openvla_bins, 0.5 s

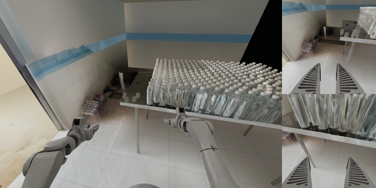R 246 199 876, -1 13 99, 100 -2 1, 119. L -316 214 758, 0 -1 100, 100 0 0, 51. Base. Camera 675, -1 -84 -55

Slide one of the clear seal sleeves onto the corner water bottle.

128 128 128 128 128 128 253 128 128 128 128 128 128 111 138 141 118
